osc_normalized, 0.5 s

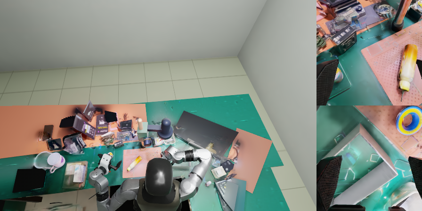R 190 -41 96, -2 10 -100, 63 77 6, 67. L 163 275 166, 75 -33 -58, -38 -93 4, 82. Camera -91 17 1199, 53 2 -85, 7 -100 2

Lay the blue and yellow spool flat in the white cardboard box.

[0.004, 0.171, -0.064, -0.139, -0.072, 0.523, -0.61, 0.000, 0.000, 0.000, 0.000, 0.000, 0.000, -1.00]
